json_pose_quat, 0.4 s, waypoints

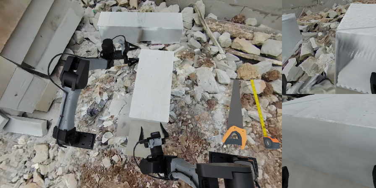R 113 1 139, 93 32 -18, 33 -94 3, 98. L 556 142 136, 27 -95 -13, -96 -27 2, 97. Camera 52 -3 831, 32 11 -94, 14 -99 -7
{"right": {"position": [0.113, 0.001, 0.139], "rotation": [0.097, -0.755, -0.140, -0.633], "gripper": 0.098}, "left": {"position": [0.556, 0.142, 0.136], "rotation": [0.403, 0.603, -0.448, 0.522], "gripper": 0.097}}

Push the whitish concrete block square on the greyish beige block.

{"right": {"position": [0.112, 0.001, 0.140], "rotation": [0.105, -0.755, -0.138, -0.633]}, "left": {"position": [0.556, 0.136, 0.141], "rotation": [0.403, 0.599, -0.452, 0.524], "gripper": 0.098}}
